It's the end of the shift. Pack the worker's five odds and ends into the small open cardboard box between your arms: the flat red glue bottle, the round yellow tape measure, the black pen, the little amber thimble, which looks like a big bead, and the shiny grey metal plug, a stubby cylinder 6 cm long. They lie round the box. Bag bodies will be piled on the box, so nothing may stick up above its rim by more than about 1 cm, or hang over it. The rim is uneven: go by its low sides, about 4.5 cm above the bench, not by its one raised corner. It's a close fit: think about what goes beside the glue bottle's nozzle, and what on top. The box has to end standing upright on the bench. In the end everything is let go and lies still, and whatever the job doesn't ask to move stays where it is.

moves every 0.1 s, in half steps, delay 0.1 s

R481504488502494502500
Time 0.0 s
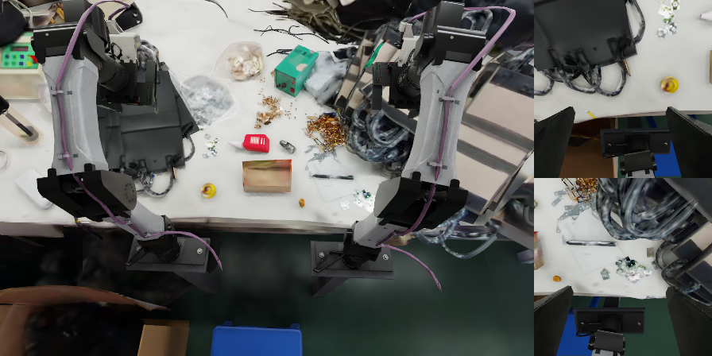C562 R571637367501589546600502494087 L419637372503589546600500494087

R460508475503488506500
R435534464497480508492
R418550459493476511492
R406574454485472511485
R402586454481472512489
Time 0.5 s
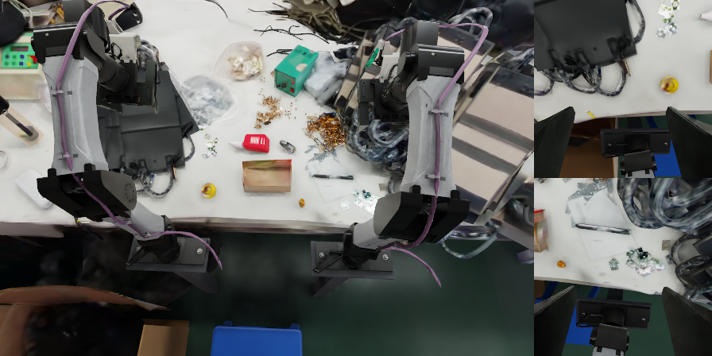C562 R561645361494592540600504505077 L419637372503589546600500494087

R399592453479472512484
R399590451479474512490
R397598451473476510485
R397604451469476509490
R401600450468478507488
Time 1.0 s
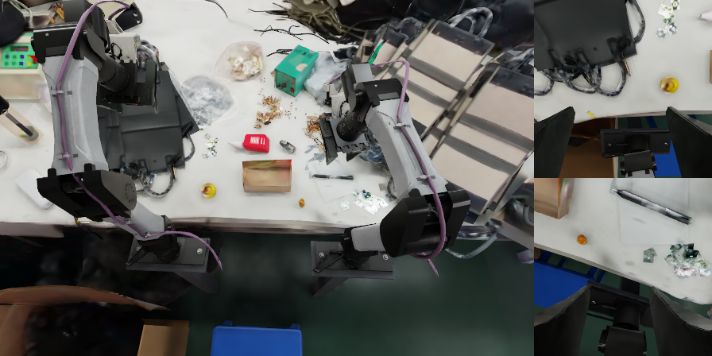C562 R541667351483597519595512528053 L419637372503589546600500494087

R405596450468480505493
R418586453472484504500
R428580458476486504500
R449572466480490504500
R461564471484494503500
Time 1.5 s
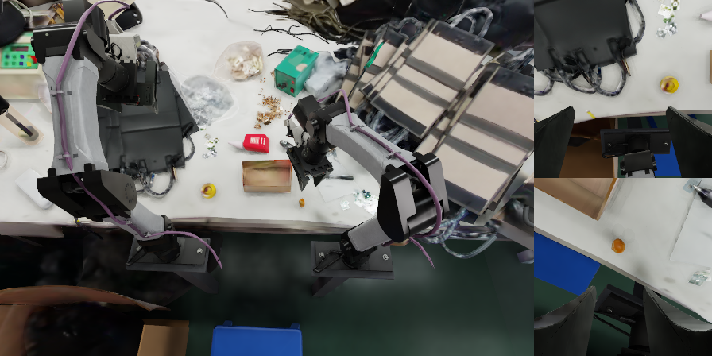C562 R524687342481598498589518541044 L419637372503589546600500494087

R480552482490498501500
R493542489496500498500
R497528494
R497520494
R498512496
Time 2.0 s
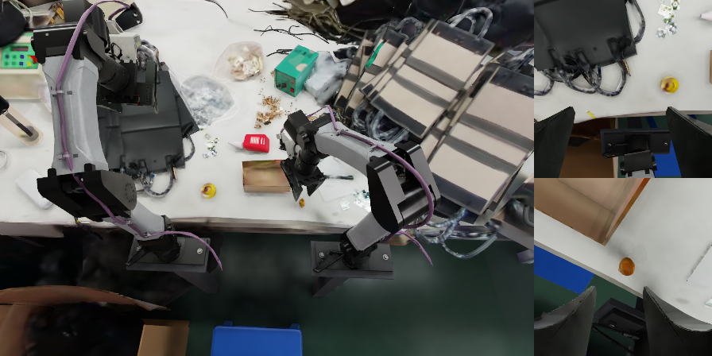C562 R521697340481598494588520542044 L419637372503589546600500494087

R498506498
R498504498
R496504500
R496504500
R496504500
R498502498
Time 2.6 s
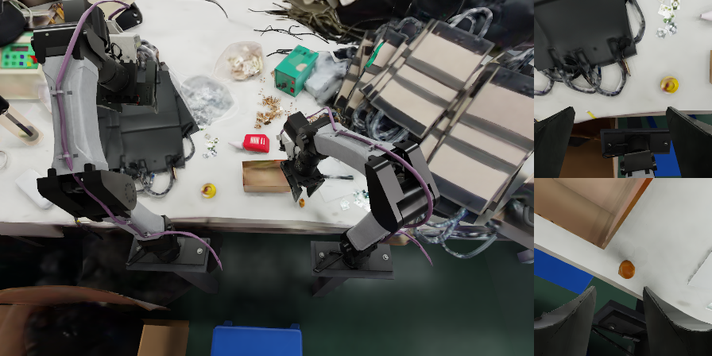C562 R521698340481598493588520542044 L419637372503589546600500494087

hold
hold
hold
hold
R504516496498500498500
R507530491
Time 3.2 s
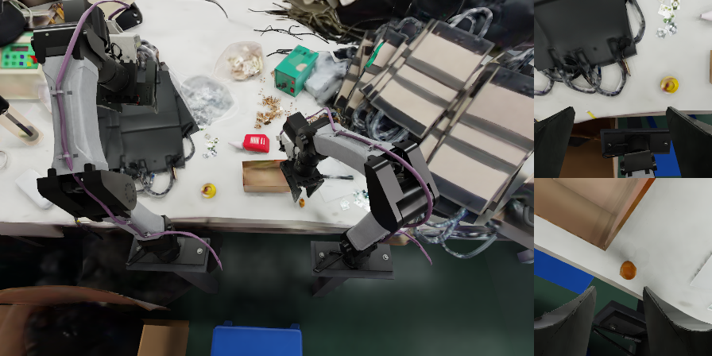C562 R521698340481598494589520542044 L419637372503589546600500494087

R507538489496498496500
R505536492
R502526500
R502518502
R502510502502498500491
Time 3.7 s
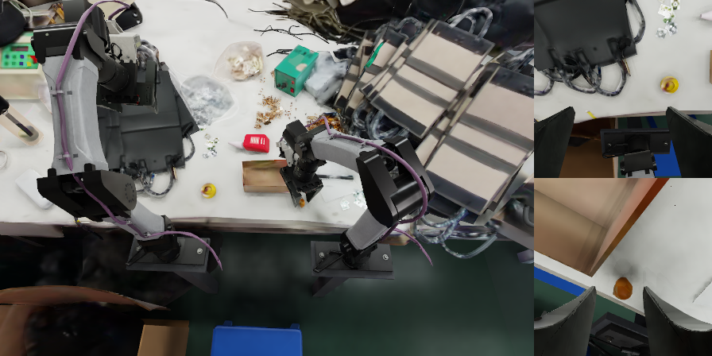C562 R521705338482598492589520542044 L419637372503589546600500494087

R502506502502498500491
R502502500500498500495
hold
hold
hold
R502500502500498500465
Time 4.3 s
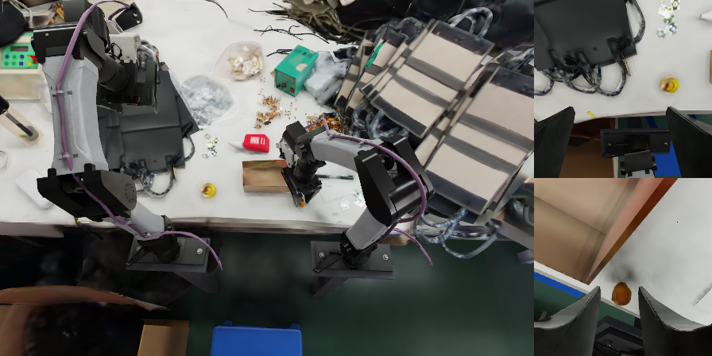C562 R521706338482598492589520542035 L419637372503589546600500494087

R502502502500498500465
R500502502500500500484
R500500502500500500484
R493472515506500503484
R486442525515500507490
R476416528513506509490
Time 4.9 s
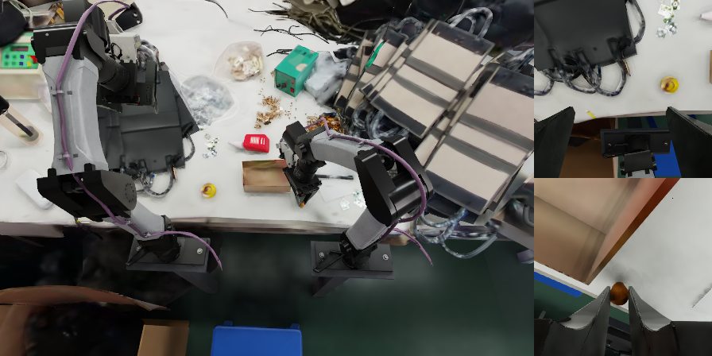C562 R521706338482598492589520542016 L419637372503589546600500494087

R466398529511514509490
R429414542505524506490
R394436553500532504490
R369446566498538504490
R367446566498542504490
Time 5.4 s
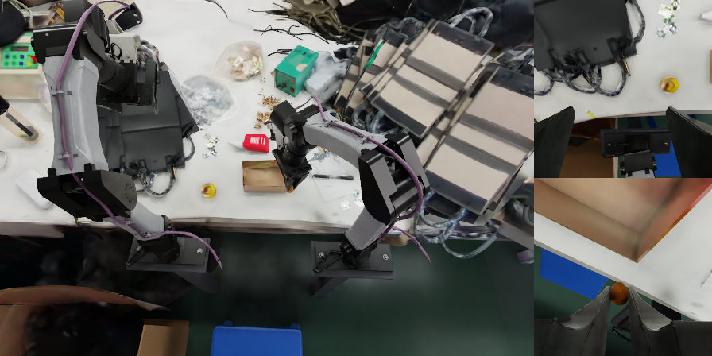C562 R510692346480598495591521536016 L419637372503589546600500494087

R373440565501542506490
R381438561503540508490
R402468549503536508490
R417498537505530508490
R459532508498522500490
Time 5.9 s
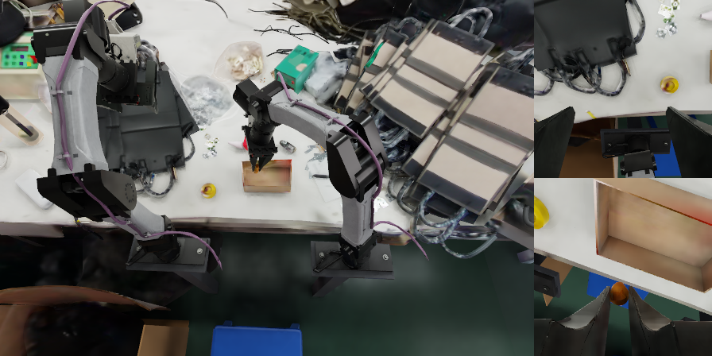C562 R487684357476597499595524518016 L419637372503589546600500494087

R489550489493516495490
R505540484493510495490
R507530483493508495490
R497512494498506498490
R498504496
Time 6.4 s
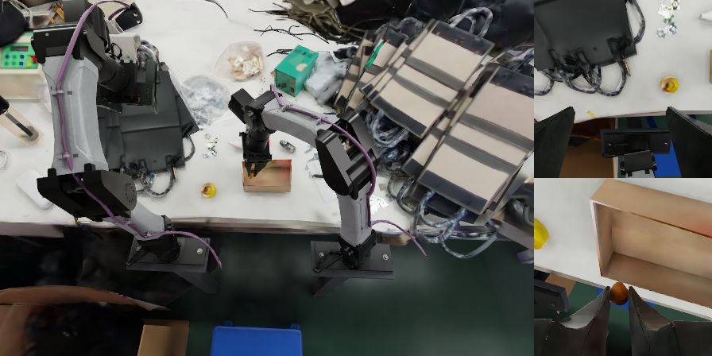C562 R484692356477597498597523511016 L419637372503589546600500494087

R498504496
R498504496
R498504496
R500502496
hold
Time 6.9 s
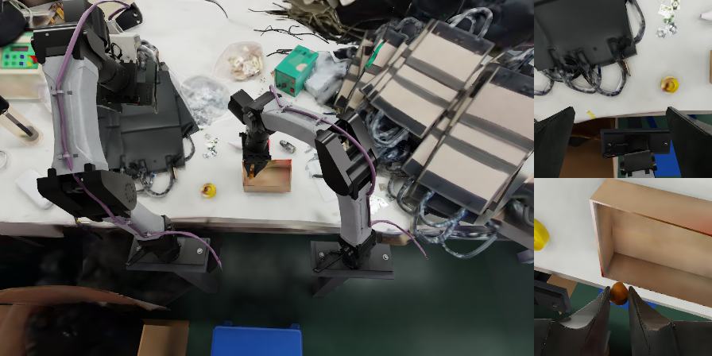C562 R484692356477597498597523510016 L419637372503589546600500494087

hold
hold
hold
R502516496500500498490
R503532492498500496490
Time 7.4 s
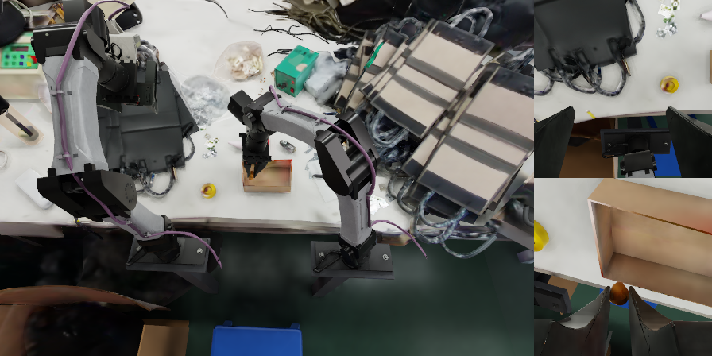C562 R484692356478597499597522509016 L419637372503589546600500494087

R503544490
R501548492
R501546492
R499540492
R498530496
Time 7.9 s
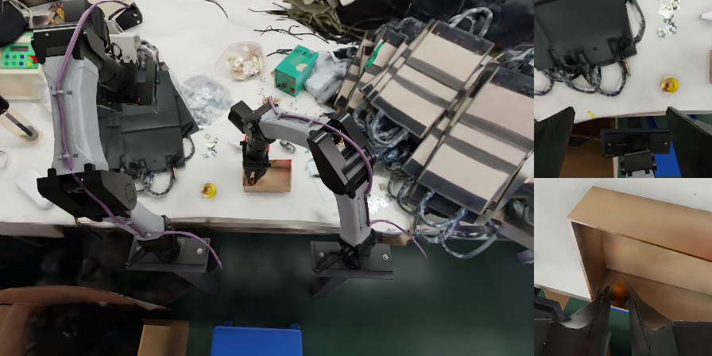C562 R484701354479598498597521509016 L419637372503589546600500494087

R496522498
R498514500500500500504
R498510500
R500506500
hold
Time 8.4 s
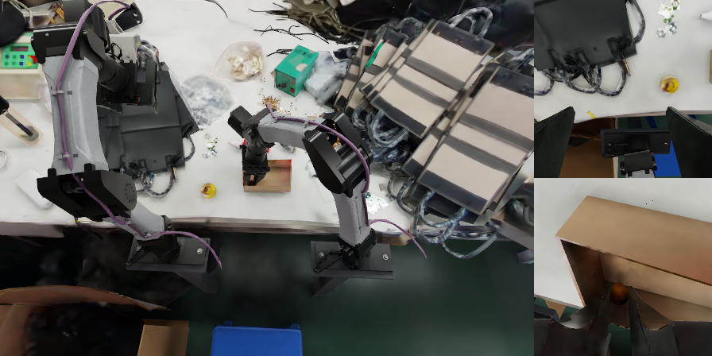C562 R483705354479598498597521509016 L419637372503589546600500494087

hold
hold
hold
hold
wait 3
R494488505504500504514
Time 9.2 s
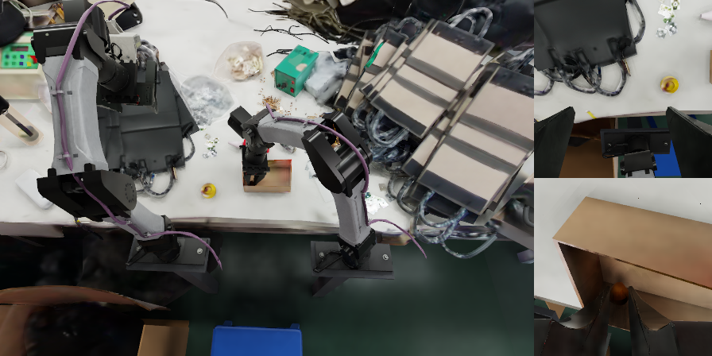C562 R483705354479598498597521509016 L419637372503589546600500494087

R489476511507500505508
R496452524509500507500
R501426536513502511500
R505406534511502509500
R509392529511500509500
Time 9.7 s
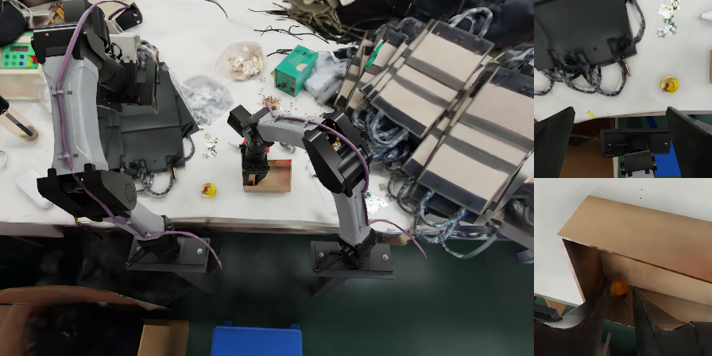C562 R483703355480598498598521508024 L419637372503589546600500494087

R525386528512478505500
R540388527516458503500
R574422524518440498500
R600454519518430496500
R618472518520422494506
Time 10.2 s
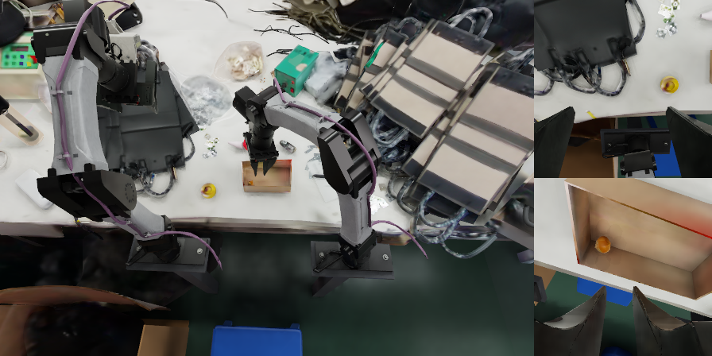C562 R492689356484599496595517525024 L419637372503589546600500494087

R625484511517420490506
R624486513519416492506
R620484520524416494500
R622482519524416494505
R620482520526416494500
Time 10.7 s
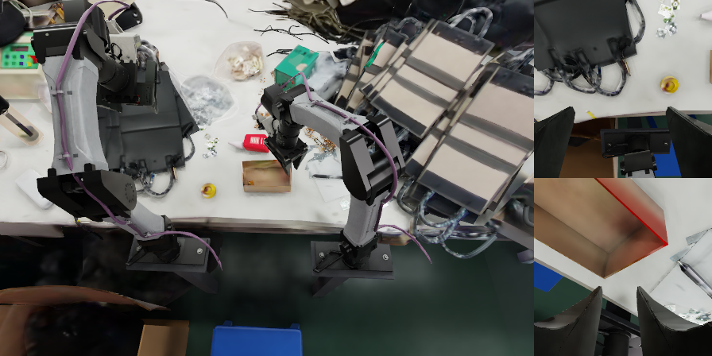C562 R516689358491600498575508566033 L419637372503589546600500494087

R620484518524414494500
R620486516524414494500
R612488516524416496500
R604490517522420496500
R578506515518430498500
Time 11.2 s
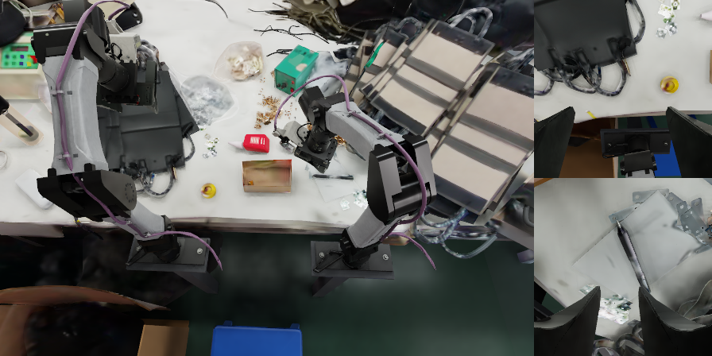C562 R540690360493600507538496592035 L419637372503589546600500494087

R553524511514442499500
R520542500504454500500
R497550492496466500500
R489534493494482503500
R491524493494494503500
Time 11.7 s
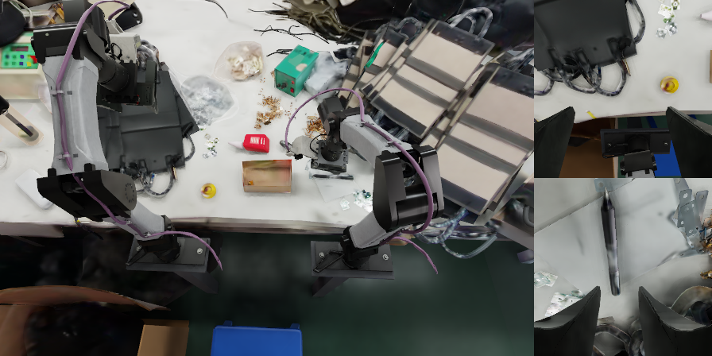C562 R548697362494599509510491599035 L419637372503589546600500494087

R492508495
R492502497
R494500497
R494500497
R494500497
R494500497
R494500497
R494498499
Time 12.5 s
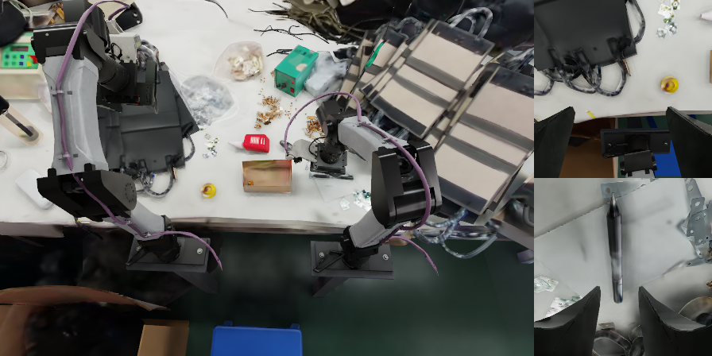C562 R548699361494600508509493599035 L419637372503589546600500494087

R496498498
R496498500
hold
hold
hold
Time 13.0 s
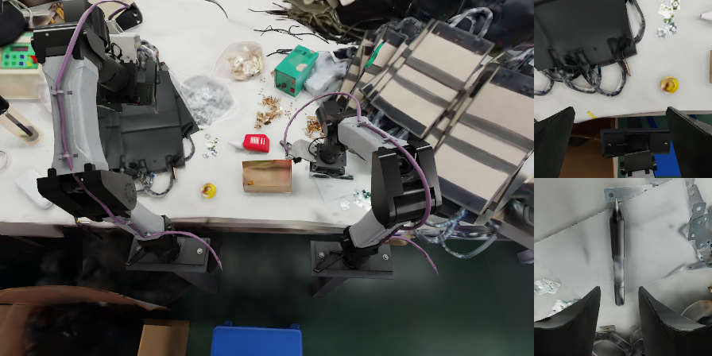C562 R547699361492599507509494599035 L419637372503589546600500494087

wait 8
R504516496
R503532492498500500500
R505538490
R503538494
R504532498
R504530498494500501500
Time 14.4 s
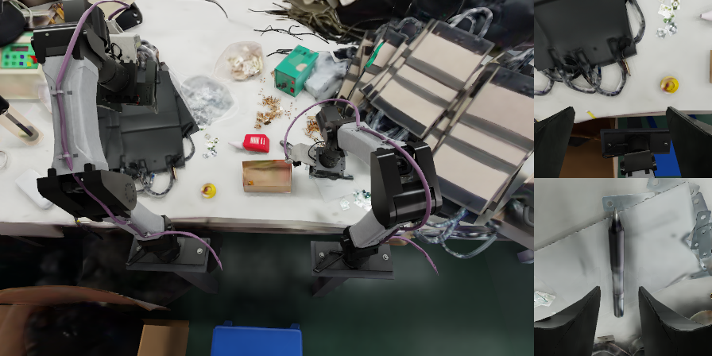C562 R547704361491599510508491599035 L419637372503589546600500494087

R504522498496502500495
R502518496496502500495
R503514494494502499500
R503512494494502499500
R504512496494502499500
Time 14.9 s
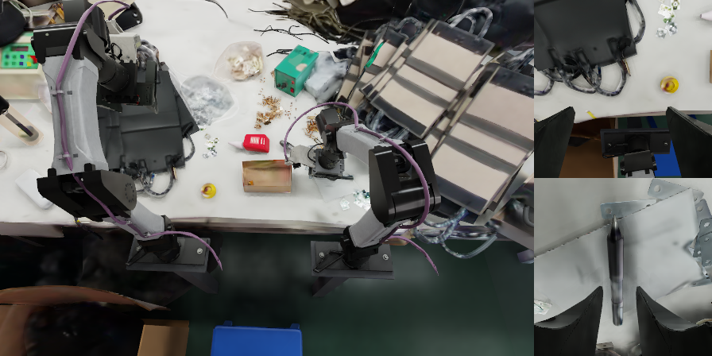C562 R547706361491599510508490599031 L419637372503589546600500494087

R504512496494502499500
R504508496
R502504498
hold
hold
